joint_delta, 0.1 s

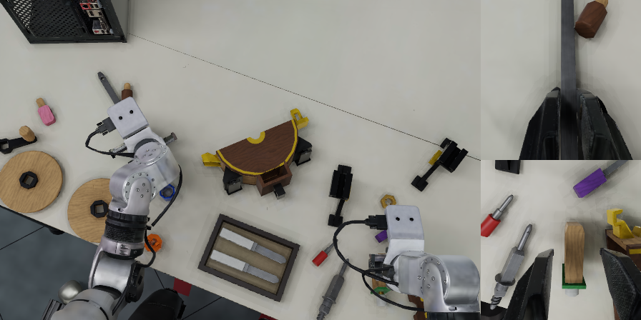R joints -71 -70 53 11 104 82 -17, 289 -216 69, 18 8 -98, 35 -94 -1, 35. L joints -38 9 18 9 -45 47 70, 358 270 14, 42 56 -72, 80 -59 1, 12. Camera 105 -38 942, 28 11 -95, 37 -93 0

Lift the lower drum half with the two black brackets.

R500500500500500500500501 L495489520498524513486488
